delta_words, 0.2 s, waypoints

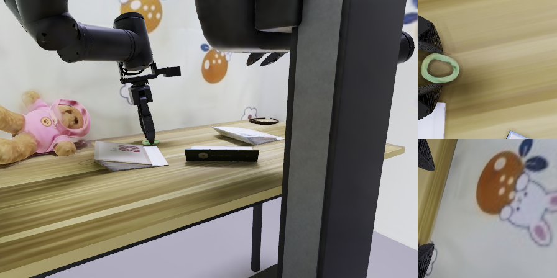R 161 14 1139, -64 57 51, 64 3 77, 92. L -181 227 897, 14 99 6, 36 0 -93, 41. Camera 240, 0 24 97, 100 0 0

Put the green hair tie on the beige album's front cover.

L right 2 up 22 tipaway 0 close 13
